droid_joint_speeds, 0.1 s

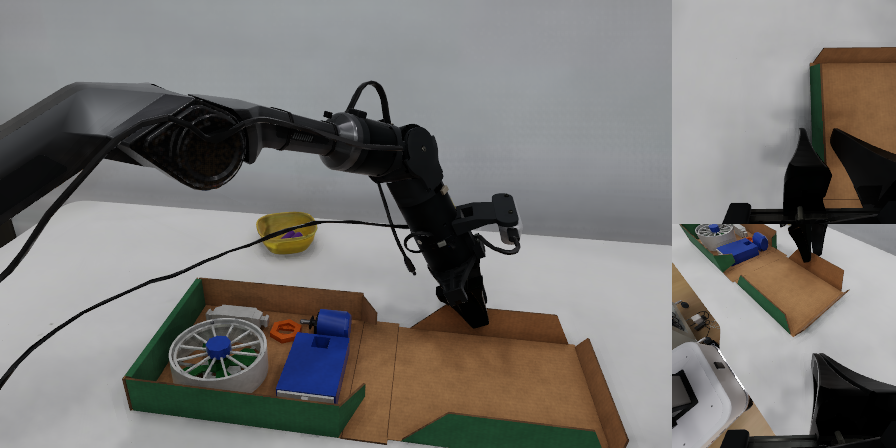R joints -54 121 -19 -93 -47 -12, 209 -319 57, 46 54 -70, 76 -65 1, 0. L joints -40 158 -134 -23 52 60, 409 -132 42, 3 -48 -88, -100 -4 -1, 36. Camera -167 -73 435, 88 18 -45, 20 -98 0

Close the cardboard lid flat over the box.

[0.00, 0.00, 0.00, 0.00, 0.00, 0.00, 1.00, 0.00, 0.00, 0.03, 0.00, -0.01, 0.01, 0.64]
